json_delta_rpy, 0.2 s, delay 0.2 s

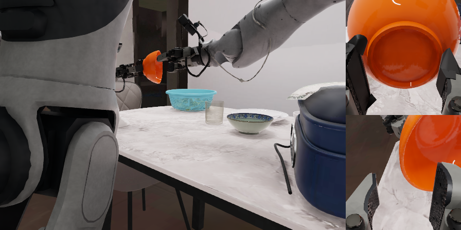R 326 -55 240, 14 98 -11, 93 -17 -32, 42. L 369 40 219, 17 -96 21, -98 -17 0, 51. Camera -469 -392 222, 92 35 -18, 36 -93 0

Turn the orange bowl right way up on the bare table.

{"right": {"position": {"x": 2.3, "y": 18.5, "z": -2.8}, "rotation": {"roll": 0.2, "pitch": 0.4, "yaw": -0.1}, "grip": 0.23}, "left": {"grip": 0.27}}
